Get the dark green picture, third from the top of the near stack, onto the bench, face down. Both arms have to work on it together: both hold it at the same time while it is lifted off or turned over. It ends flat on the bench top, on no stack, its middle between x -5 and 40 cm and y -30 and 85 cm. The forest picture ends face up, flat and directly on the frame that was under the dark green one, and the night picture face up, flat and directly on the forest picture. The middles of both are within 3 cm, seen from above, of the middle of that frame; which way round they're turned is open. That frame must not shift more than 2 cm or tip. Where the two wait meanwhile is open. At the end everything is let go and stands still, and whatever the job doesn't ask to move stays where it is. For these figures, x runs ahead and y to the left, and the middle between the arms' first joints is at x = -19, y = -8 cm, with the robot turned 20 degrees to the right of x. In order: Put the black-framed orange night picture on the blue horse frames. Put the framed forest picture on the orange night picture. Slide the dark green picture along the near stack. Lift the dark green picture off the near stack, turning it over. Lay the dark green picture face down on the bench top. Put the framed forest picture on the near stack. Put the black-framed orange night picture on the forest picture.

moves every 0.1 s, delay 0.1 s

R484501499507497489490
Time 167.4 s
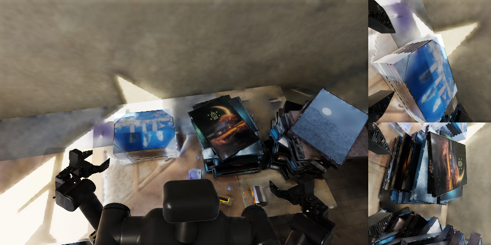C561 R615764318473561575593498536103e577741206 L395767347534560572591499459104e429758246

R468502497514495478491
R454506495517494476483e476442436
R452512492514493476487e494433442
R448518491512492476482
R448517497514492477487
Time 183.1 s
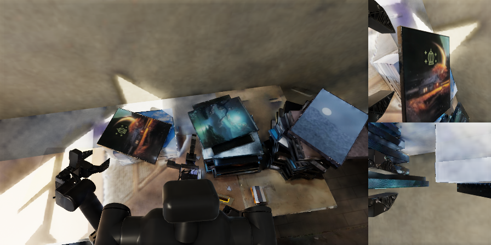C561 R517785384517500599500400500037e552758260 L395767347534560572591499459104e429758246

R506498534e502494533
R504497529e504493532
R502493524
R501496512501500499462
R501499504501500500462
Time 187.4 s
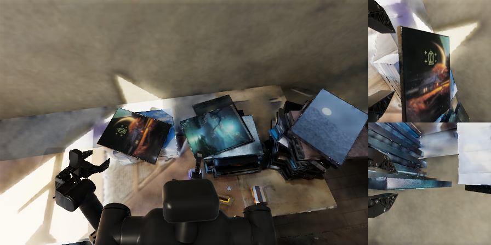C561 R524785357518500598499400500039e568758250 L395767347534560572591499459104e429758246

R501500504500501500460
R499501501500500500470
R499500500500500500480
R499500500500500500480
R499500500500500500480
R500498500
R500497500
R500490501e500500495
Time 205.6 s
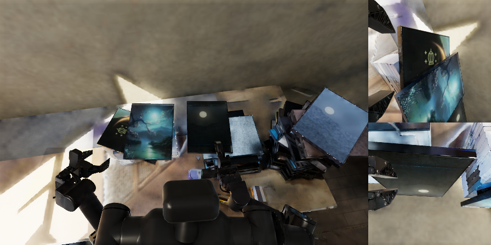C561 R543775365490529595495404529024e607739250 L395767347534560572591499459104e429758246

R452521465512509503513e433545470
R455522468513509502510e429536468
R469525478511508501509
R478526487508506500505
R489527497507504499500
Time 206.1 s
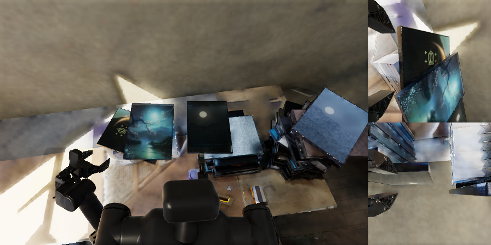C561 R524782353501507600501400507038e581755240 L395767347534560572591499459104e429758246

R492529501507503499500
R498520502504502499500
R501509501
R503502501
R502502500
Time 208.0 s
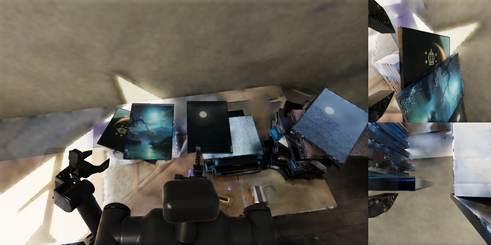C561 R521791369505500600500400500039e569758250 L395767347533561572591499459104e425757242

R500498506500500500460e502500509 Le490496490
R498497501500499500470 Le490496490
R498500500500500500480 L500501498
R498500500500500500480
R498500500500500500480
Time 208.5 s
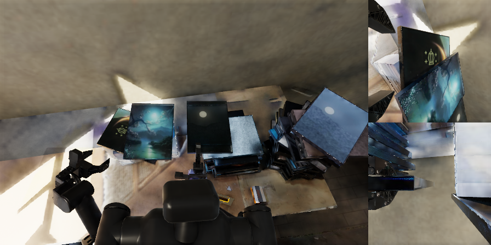C561 R522790372505500600500400500021e569758253 L395767347533560572591499458104e424756240

R498498500 L505496498506505502500
R498496500 L509493495513510505500
R499490500 L509495491515510505493
R499484500 L510496490514509504493e504493470
R499472500 L510495491514510504490e496490468
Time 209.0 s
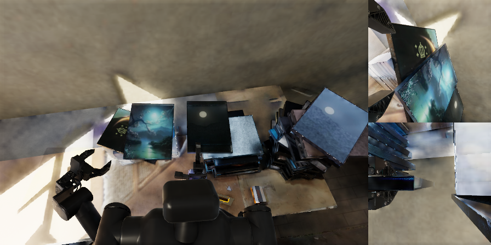C561 R522789371505502600500400502021e571758253 L399763346541548578584514447102e428756236

R499462501e515497510 L510498487512511506493
R501451497503494501490e535491509 L511496489513510506493
R502446491503488501490 L513492491514510505495e494492483
R507445485504483500490 L513491491514510504493e487490482
R508448482503481500490 L514494489513511505495
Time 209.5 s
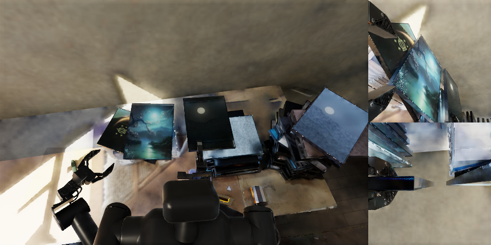C561 R522772368494503600500400503021e586753254 L406757342552531579570537439091e427753227

R510453480502481500490 L514493491513511505493
R511454480503481500490 L515490493513511504495e486494497
R511457481503482500490 L515487494514510504493e482493496
R511459481503482500490e550440499 L515490491512510505495
R510463481503482500490 L516490492512510504493
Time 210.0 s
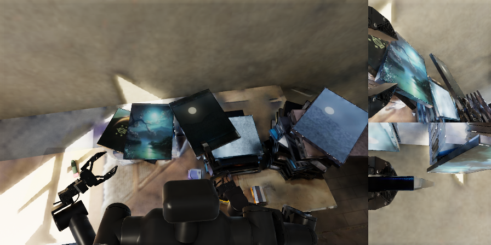C561 R525754357460503592500400503021e617730253 L414752337565518574553558439082e421751225

R511464481504482500490 L516487493513510504495
R511468481503481500490 L517484494514511505494e484496507
R510469481503481500490 L517482493515512505495e480494507
R510472481503481499490 L517483491514512506494
R509474482503481499490 L516483492514512505500
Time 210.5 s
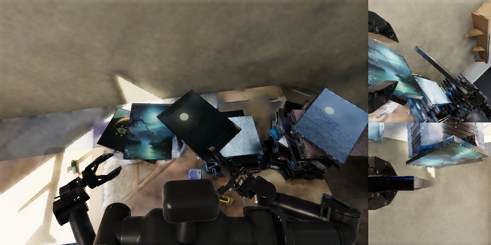C561 R529741346432501573501400503021e632695256 L423746332578507562535576446074e415750228

R510477483503482499490 L516480493516512505495
R511478484503482500490 L516481494516512505500e478493513
R511481484503482500490 L516480494515511505494e475490512
R511482485503482500490 L516482492514512506500
R510483485502483500490 L518481492515512505494
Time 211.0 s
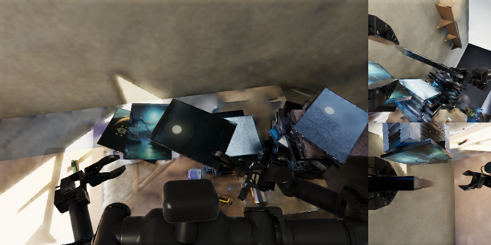C561 R533733334411501546500400502021e633676258 L432737327589501545518591464067e407748235

R510484486502483501490 L519480493516512505500
R509485487502482501490 L520480493516512505494e481491518
R508485487502482502490 L521479493516512505500e480490518
R508485489503483502490e499548503 L522481493513511505493
R508485489502483502490 L523482494512510504495
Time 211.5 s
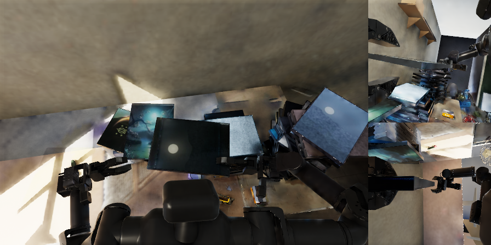C561 R537729323401502513498400502021e633684260 L442728322597499526504599488059e401745244

R508483490502483503490 L523486496510507503494
R507481490502483504490 L523489498507505502495
R503484498503491504490 L523492501504503500500
R499489504503498503490 L523494503
R499492504 L514495502
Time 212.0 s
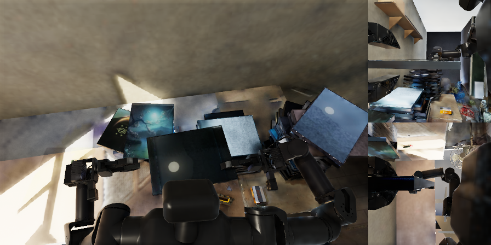C561 R540725316401502488498400501021e629705266 L454725321599502517498600499052e402747249

R499493502e501495501 L504495500
R499494502e501495501 L500496500
R499495501 L500497500
R499496501 L499497500
R499497501 L499497500
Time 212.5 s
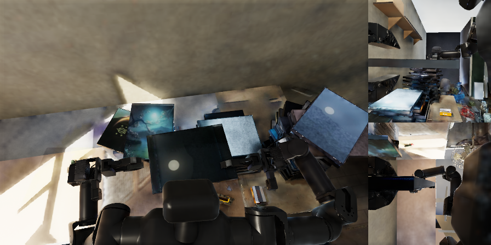C561 R540724317401501488499400500021e629704266 L456724321599501517499600500052e405748250

R500498500 L499498500
R500499500
hold
hold
hold
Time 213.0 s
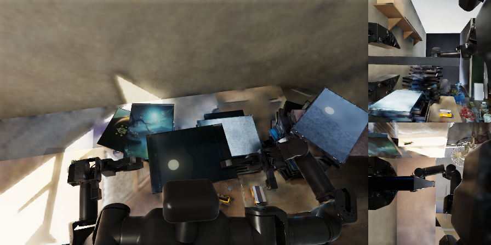C561 R540724317401500488500400500021e629704266 L456724321599500516500600500052e406749250

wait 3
L518500504
L536500507
L541497506501501499494
Re502491500 L535496505501501498494
Re503490501 L527497505501500499495
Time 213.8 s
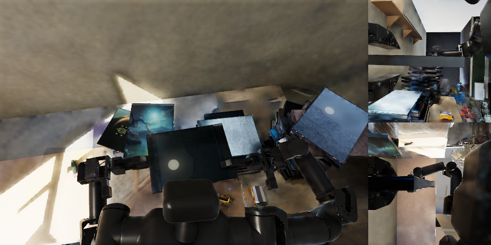C561 R540724317401500488500400500021e629703266 L468724323599501516499600500050e413753251

L522498504e511504502
L512498502500500499460e502501500
L504500499500501500460
L501500499500500500461
L501500499500500500480
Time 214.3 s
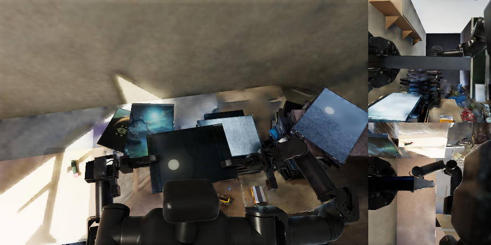C561 R540724317401500488500400500021e630701266 L475723324599500517500600500021e418755253

L501500499500500500480
L501500500500500500480
R500495500494502499490 L501498503494502499490
R500490499489504498490 L501496507489504498490
R500486498485506497490 L502495510485506498490
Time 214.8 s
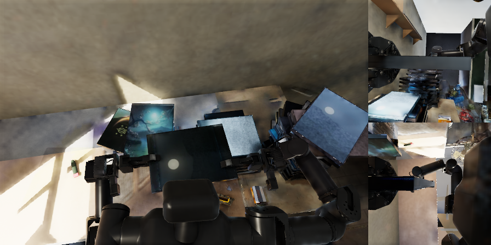C561 R540722317401500490499400505021e631699265 L475723325599500515500600495021e416754253

R499484498482507497490 L502495511482507497490
R499484499479507497490 L503496512480508498490
R499485500478507498490 L503497512479508498490
R499486500478507499490 L503497511478508499490
R498487500477507499490 L503498510477508500490
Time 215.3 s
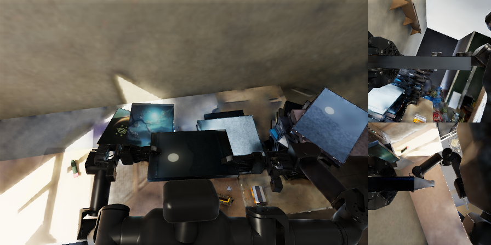C561 R539713317400502502499408539021e633687260 L476721331600500503501592461021e408750259

R498488501476507499490 L502499510477508500490
R498490502476507500490 L502500509477508500490
R498492502476506501490 L502501508477507501490
R498493503476506501490 L501501507477507502490
R498495504476506502490 L501502506478507502490
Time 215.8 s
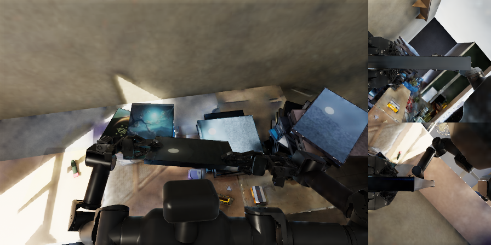C561 R538707319401503513507432573021e633672255 L476720336600500491493568427021e401744264

R498496504477505502490 L501503506478506503490
R498498505477505503490 L500504505478506503490
R497499505477505503490 L499504505478506504490
R497501506477504503490 L499505504478506504490
R497502506477504504490 L499505504478505504490
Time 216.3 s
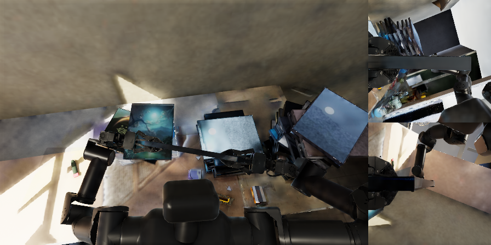C561 R537705322402504521519467593021e629659255 L476722340598500481482532407021e395738270

R498505506477504504490 L498507503478505505490
R498506506477504505490 L498507503478505505490
R497508507478503505490 L497507502478505506490
R497510507478503506490 L497508502478504506490
R497512507478502506490 L496508502479504506490
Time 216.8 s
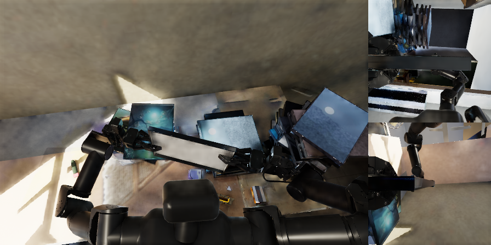C561 R537709327404505527527509596021e626652260 L475726341597500474474490404021e392733275

R497513507478502506490 L496510501479504506490
R497514506479502506490 L496510501479504506490
R497516506479502507490 L496510501479503506490
R497518507479502507490 L495511501479503507490e497486514
R496519507479501507490 L495511501479503507490e498487515
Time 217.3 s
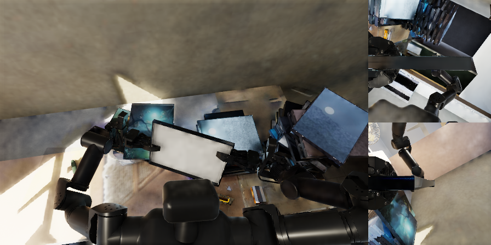C561 R536717331405505530529549582021e626654263 L473732342595500469473451417021e391728281

R496522507479501507490 L495512502479502507490
R497523507479501508490 L495513502479502507490
R497526507479501508490 L495515502478502507490
R497527507479501508490 L495515502479501507490
R496529507479500508490 L495516502479501507490
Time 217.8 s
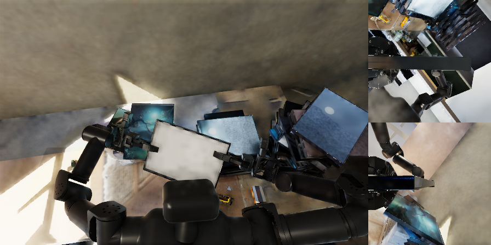C561 R535730334405504531521581555021e629665267 L470740343594500466480419445021e392723288

R496530507479500508490 L495517502479501507490
R496532506480500508490e503540506 L496518502480501507490
R496533505481500508490e493520527 L496519502480500507490e506488518
R495535503480500508490 L496520501480500507490e506487518
R493535501480499507490 L494520501480500507490
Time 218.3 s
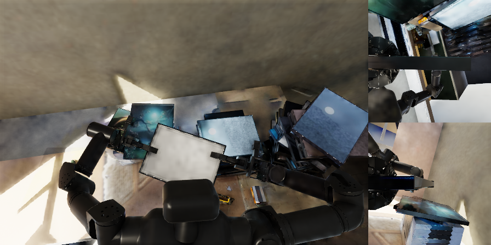C561 R533746338405502531509597521021e630680273 L467750343594500465492403478021e395720296

R494529500484499506490 L495517502484500506490
R495525500488499505490 L497514502488500505490
R497514499494499503523 L498508501493500502490
R498504499498499501523 L500502501e501495504
R499499499500499500520 Le499495502
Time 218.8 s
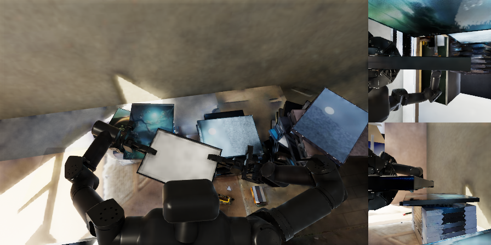C561 R531757339405500531500600500028e624683288 L465757343594500465500400500021e399719301

R500499500501499500509 L499495502
L499495503
L499496502
L500497501
L500497501
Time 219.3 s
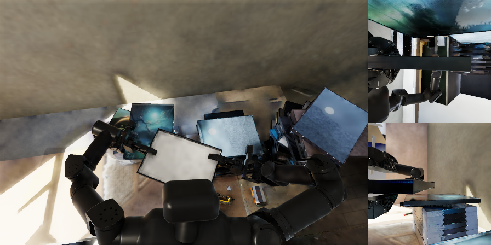C561 R530757339405500530500600500042e624683289 L465757343594500465500400500021e399718302

L500498501
hold
hold
hold
R517500495 L481500500500495500490
R534500490 L461500501500490500490
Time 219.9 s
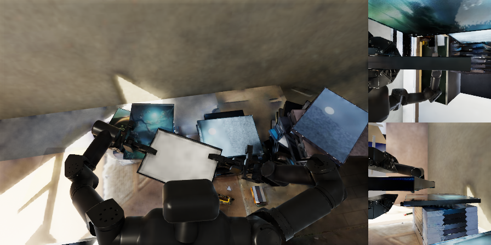C561 R531757338404500529500600500042e624683288 L465757343594499466499400500021e398717300

R526501496502502499500 L457503484502488503490
R507500501505503498500 L467505467503490505490
R493498501511503496500 L476506450502492506490e457482438
R490499499516504494500 L482510441502493506490e461471435
R487498499522505492500 L485512435501494507490
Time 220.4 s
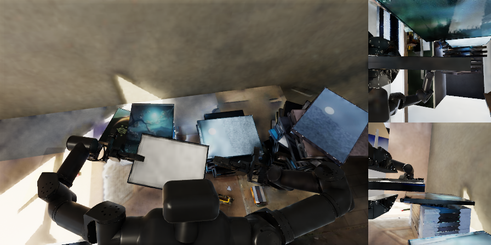C561 R537757336405502532506599512042e627683281 L450757332598505483504400494021e381711281

R484498499526506490500 L487514433500495508490
R482498498527507489500e503516491 L486515433499495509490
R482499497528507489500e499518501 L484516433499495509490
R483500497528507489500 L476519445498495509490
R482502495527506488500 L470520457496494509490
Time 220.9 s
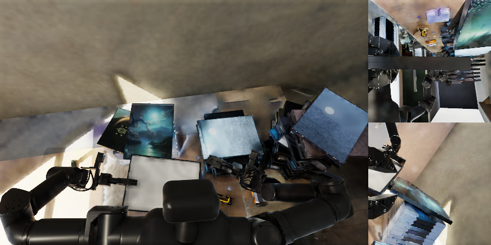C561 R530756337410504544531577556042e628690278 L442762305598518495517402489021e370687259

R481503495526506488500 L463527471496493508490
R483504496527506487500 L458534476496493506490
R483505497527505486500 L463545482495492507490
R483505499527505486500 L471550486495492507490
R483502501527506485500 L483552502495492506490
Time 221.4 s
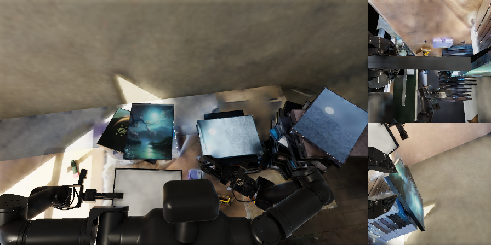C561 R520756336416501554552530580042e622700289 L424778294595530506530405497021e370681256

R482501502528507484500 L490554515495491506490
R482498504528506484500 L495549521497493505490
R480496503527506484500 L496545520498495504490
R479496502525506482500 L498533512499498502490
R478495500522506482500e499497502 L501524504
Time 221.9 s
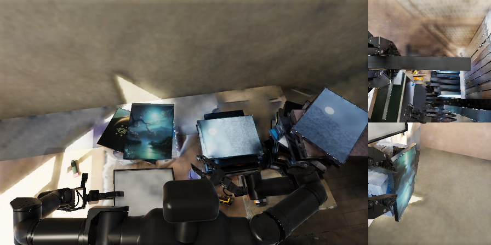C561 R511758336422500563560471575042e619703291 L418801301590540516539408507021e371698258

R480498499522506480500e497499505 L502520499499500503525
R481502498522506479500 L502521499498500507525
R481507496522505479500 L499529497497501511531
R480510496522505479500 L497534496497501512518
R481515495522505478500 L498536497497501512520
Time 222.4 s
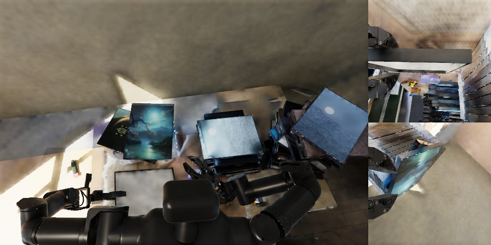C561 R503761337431503572545424547042e614705296 L418813302585550516549413509048e372704259

R480517493522505478500 L498537497497501512514
R480520493522504478500 L500533497498501510517e505515497
R479523493521504478500 L500528498498501509511e505514496
R481523496517504482500e460540500 L496521494498500506511
R480521497513503486500e465535495 L491516490498500504506
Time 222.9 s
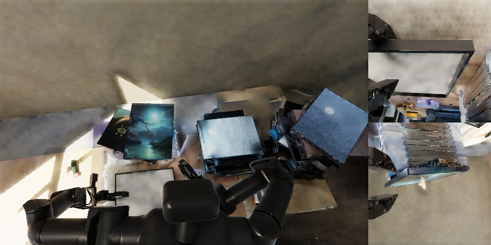C561 R494771337439501579510401509042e596720305 L417828303575564514563423511071e374710259

R483516505507502493500 L484510491498500503500
R484510511 L481506492
R492504510 L476504491
R498501504 L473503491
L481486493
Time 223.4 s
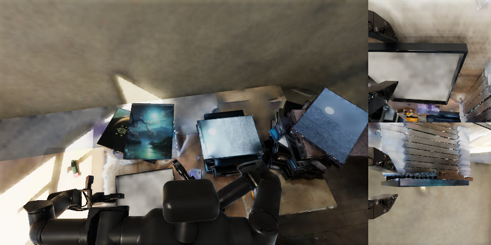C561 R488777340441499580501400500042e585728305 L409830301574566514565425512075e374710258

L490469495
L493459494
L492459492
L494477492
L495495493
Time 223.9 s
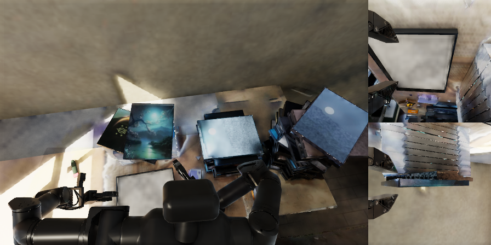C561 R488777340441500580501400500042e585728305 L405814301574566515565425512075e371696258

L499503493
L499504494
L499504494
L499504495
L499503496
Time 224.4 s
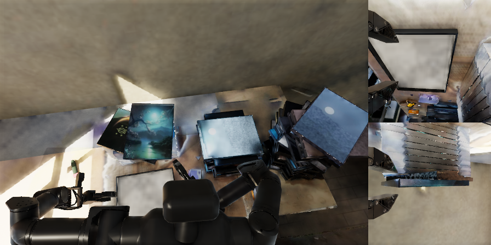C561 R488777340441500580501400500042e585728305 L404813300574566514565425512075e370694258

L500501498
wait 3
R491500506
R483500512
R478497520
R478498524
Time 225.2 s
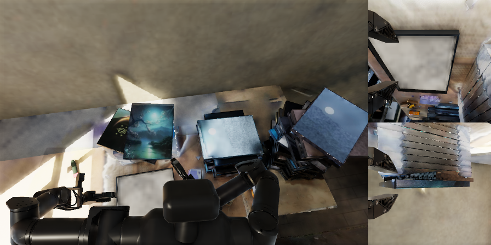C561 R484777343441500581500400500042e583728307 L404814300573567513566426512075e370694258

R481497524
R483497521
R486498517
R488498514
R493499507500500500460
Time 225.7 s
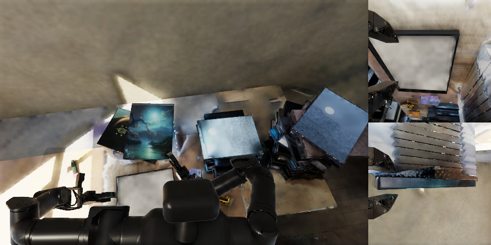C561 R476777353441500581500400500042e577726310 L404814300573567513566426512075e370694258

R497499502500500500460
R499500500500500500466
R499499500500500500480
R499499500500500500480
R499499499500500500480
R499498500
R499496500
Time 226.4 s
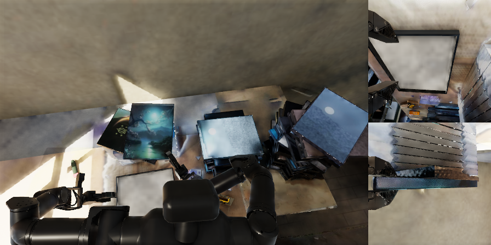C561 R475777355441500581500400500021e576726311 L404814300573567513566426512075e370694258

R499489500
R500483500e507496501
R503477500e511495501
R506472500
R524474499502504501490
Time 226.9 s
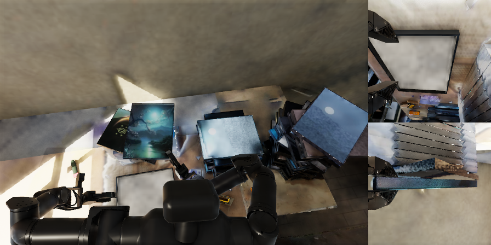C561 R476772354441503581499400502021e579725310 L404814300573567513566426512075e370694258

R541477497502508501490
R553485496501510501490
R554489493501510502490
R556492494501510501490
R556495494501510501490
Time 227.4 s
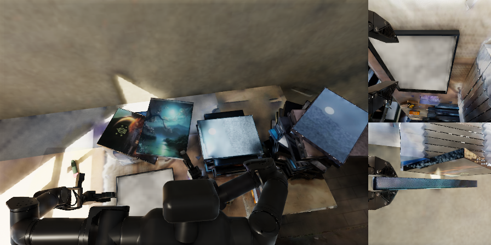C561 R498766352453502588499400501021e593724304 L404814300573567513566426512075e370694258

R556496494501510501490
R556497494502510501490
R556499495502510501490
R556499495501510501490
R555501494501510501490
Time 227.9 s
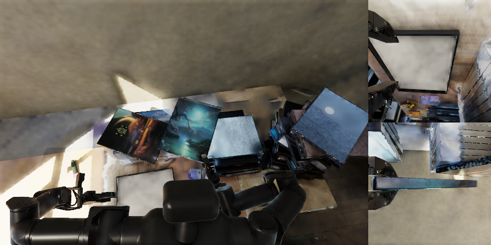C561 R526767348469502595499400501021e609722290 L404814300573567513566426512075e370694258

R554501494502510501490e528493464
R554506495501511500490e524494463
R556512494501511499490
R554518494501510500490
R552521495501510500490
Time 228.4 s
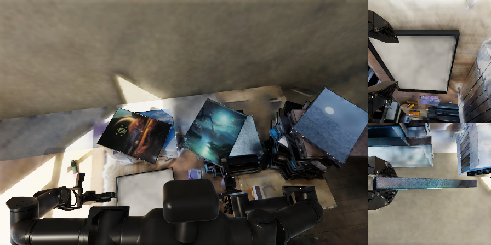C561 R553771344486501599500400501021e621719274 L404814300573567513566426512075e370694258

R543522496501508499490
R533520497502505499490e504504482
R522519499502503500490e501507485
R517520498501503499490
R508511499
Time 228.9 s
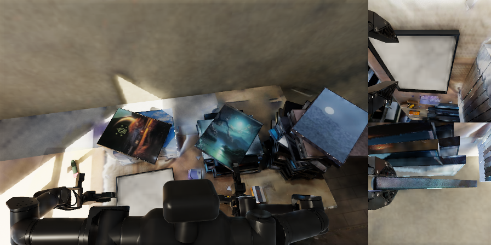C561 R570783341497501600500400501021e623719266 L404814300573567513566426512075e370694258

hold
R500495502
R500495501
R500496501
R500498500
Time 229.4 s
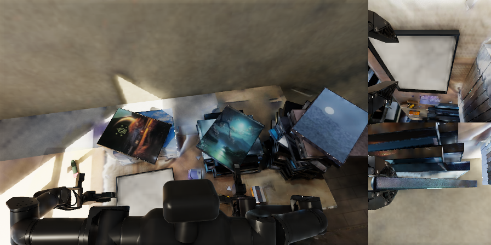C561 R571785341498501600500400501021e623720266 L404814300573567513566426512075e370694258

hold
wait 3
R500505500
R500511500
R499515500
R499516500
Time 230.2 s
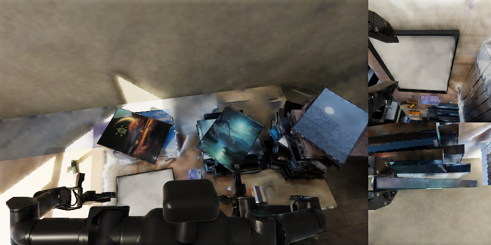C561 R571787341498500600500400500021e622721266 L404814300573567513566426512075e370694258

R500511500500500500521e497507493
R500505500500500500521e500504493
R501503499499500501518
R501506497497500500507
R502507497
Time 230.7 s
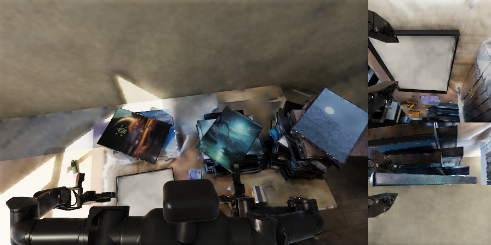C561 R571788342497498600500400498039e621724265 L404814300573567513566426512075e370694258

R501506497
R501505498
R500503499
R506502477
R512501456
